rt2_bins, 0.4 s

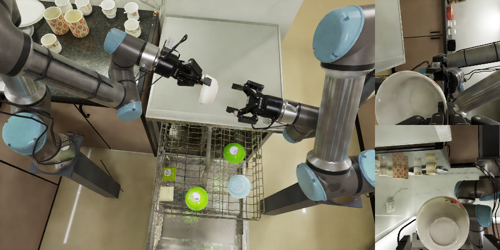R 199 -89 224, 17 98 0, -98 17 0, 87. L 213 -10 274, -16 -94 -31, -5 -30 95, 6. Camera -240 19 940, 41 2 -91, 10 -99 2

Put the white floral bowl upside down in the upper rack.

0 133 149 129 128 128 128 1 128 128 128 128 128 128 254
